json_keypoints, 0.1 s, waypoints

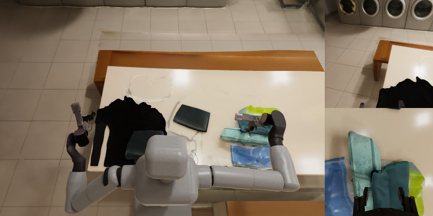R 369 -559 226, 31 5 -95, 92 -25 29, 60. L 422 491 291, 82 21 -52, 25 -97 0, 71. Camera -139 27 1406, 47 -2 -88, -1 -100 1
{"right": {"points": [331.8, -564.2, 339.9, 331.9, -548.6, 214.4, 405.6, -568.6, 237.4]}, "left": {"points": [322.7, 465.0, 354.0, 433.1, 446.8, 291.2, 410.1, 534.5, 290.9]}}

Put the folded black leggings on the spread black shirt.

{"right": {"points": [335.7, -535.7, 327.5, 335.2, -521.7, 201.7, 409.6, -541.2, 225.0]}, "left": {"points": [322.7, 464.5, 354.0, 433.1, 446.7, 291.1, 409.9, 534.3, 291.0]}}
